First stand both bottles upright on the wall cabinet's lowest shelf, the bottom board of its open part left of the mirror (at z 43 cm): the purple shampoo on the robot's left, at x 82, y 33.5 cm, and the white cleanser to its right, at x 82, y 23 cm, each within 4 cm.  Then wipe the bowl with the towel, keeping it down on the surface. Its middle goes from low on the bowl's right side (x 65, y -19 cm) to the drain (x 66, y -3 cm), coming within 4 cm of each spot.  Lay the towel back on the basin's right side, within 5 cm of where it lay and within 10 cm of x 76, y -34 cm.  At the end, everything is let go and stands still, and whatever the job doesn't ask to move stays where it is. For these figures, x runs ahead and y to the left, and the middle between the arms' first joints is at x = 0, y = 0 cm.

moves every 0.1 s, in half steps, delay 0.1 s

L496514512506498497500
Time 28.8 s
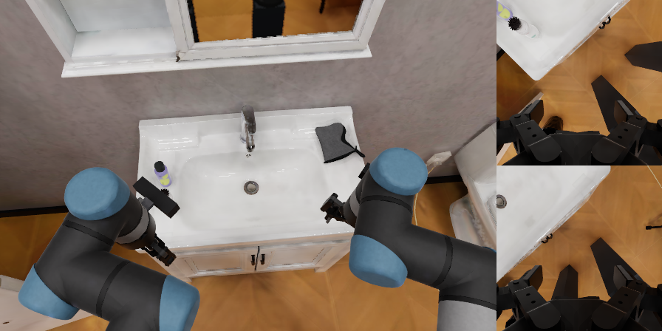C562 R552681304499600498579499438085 L444677297501600500578499438085

L493530523515494492500
L485552538526490487500
L482564544532488484500
L477578553537486481500
L476584557539484479500
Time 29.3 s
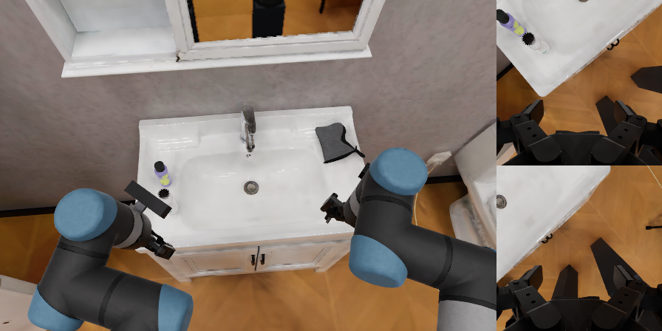C562 R552681304499600498579499438085 L441687306510597521583503444085

L474588561541482477500
L476588561541482477500
L474590561541482477500
L474590559541484479500
L474590559541484479500
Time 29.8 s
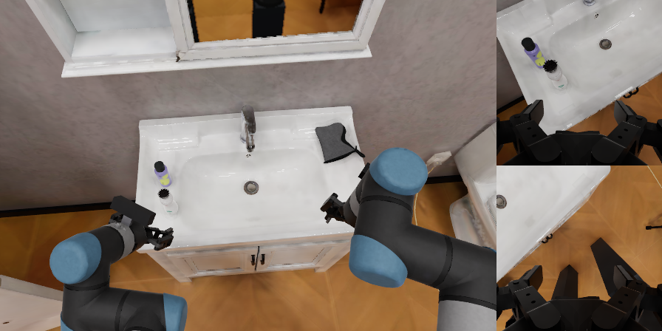C562 R552681304499600498579499438085 L436704320521583552590505456085

L476590557541484479500
L477584553537484479500
L478578547535486480500
L481562536526488485500
L487548524520492488500
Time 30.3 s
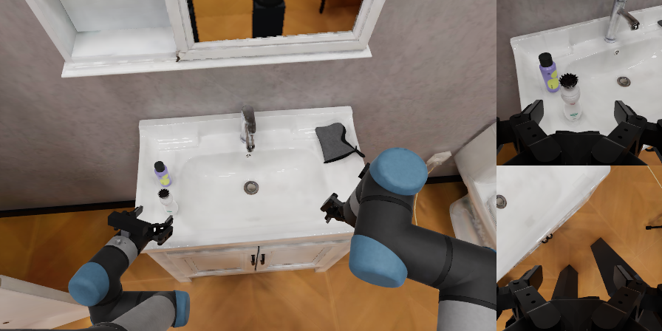C562 R552681304499600498579499438085 L431723334524556579595502470085

L492530515511494491500
L492524511509496493500
L497512506
L498508502
hold
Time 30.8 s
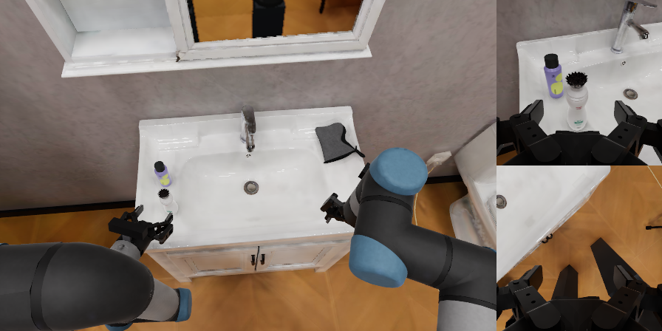C562 R552681304499600498579499438085 L429727337524549584596500472085

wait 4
L504520515
L506538529
L510552544
L510554548
L512554550
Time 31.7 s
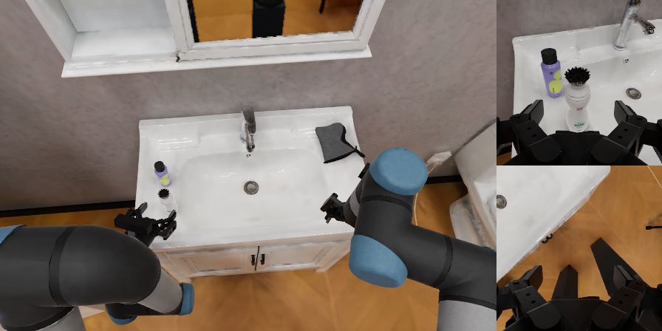C562 R552681304499600498579499438085 L431735343524550583596500473085

L510554548
L509544538
L508534531
L506516517500500502460
L503506508500500502460
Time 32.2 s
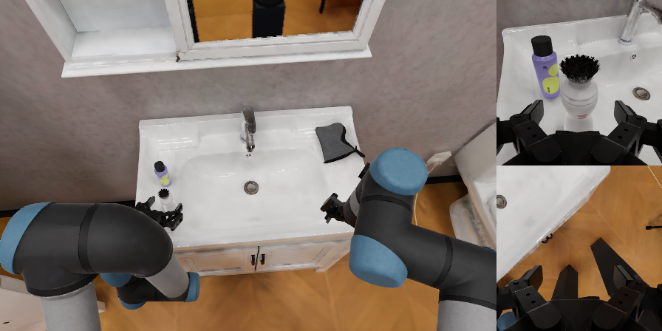C562 R552681304499600498579499438085 L432744352524550583596500473083

L502500500500500500460
L502500500500500500460
L502500500500500500460
L500500500500500500460
L500500500500500500461
